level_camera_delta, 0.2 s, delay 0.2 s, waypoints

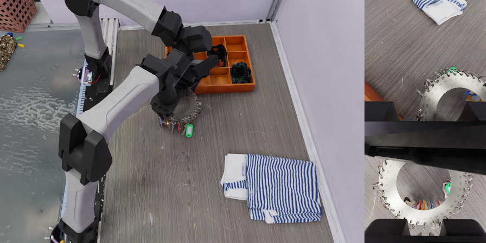R -60 721 377, 10 98 16, 84 0 -54, 11. L 23 737 495, 33 82 -47, -72 -10 -69, 27. Camera 832, 0 89 45, 100 0 0

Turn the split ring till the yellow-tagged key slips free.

R498512500500500500501 L500500500499500501473
